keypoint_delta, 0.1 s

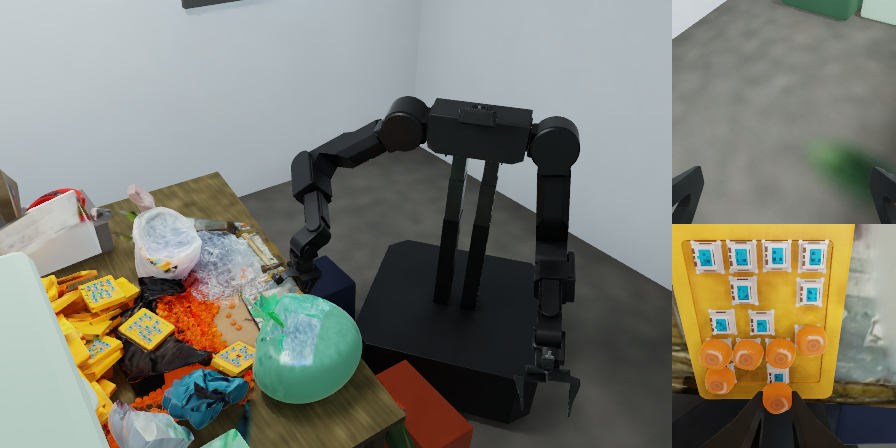R -92 1174 1360, 0 100 0, -55 0 84, 16. L 493 1144 905, -18 55 -82, -94 15 31, 99. Base. Camera 1222, 0 56 83, 100 0 0

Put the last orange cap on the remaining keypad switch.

R498504500498499504503499497 L500500500500500500500500500
